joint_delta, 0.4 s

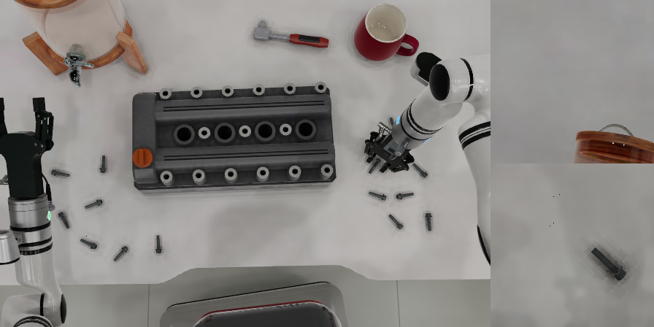R joints 42 106 -87 -45 37 88 46, 329 -258 16, -13 11 -99, -67 -74 0, 24. L joints -11 -118 101 15 -18 89 -26, 424 321 244, 93 -7 37, -16 -96 21, 62. Camera 160 12 972, 20 -2 -98, -10 -99 0

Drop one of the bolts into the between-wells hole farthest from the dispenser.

R501503499507499494497499
